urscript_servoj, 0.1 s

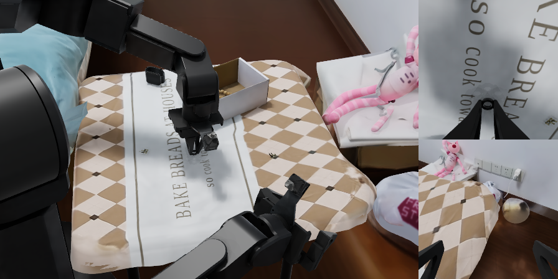R joints 5 11 -6 -104 -11 3 32, 436 -280 70, 92 0 -39, 0 -100 1, 99. L joints 66 -14 -94 66 56 -53 -66, 430 40 24, -7 2 -100, -94 34 7, 13. Camera -76 -633 764, 48 59 -65, 77 -63 0
servoj([0.0903, 0.1866, -0.0967, -1.8167, -0.1984, 0.0525, 0.5659]) # right
rq_move(2) # right
servoj([1.1543, -0.2520, -1.6346, 1.1599, 0.9693, -0.9206, -1.1577]) # left
rq_move(221) # left

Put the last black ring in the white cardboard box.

servoj([1.2722, -0.3029, -1.6206, 1.2432, 1.0879, -0.9220, -1.2392]) # left
rq_move(255) # left
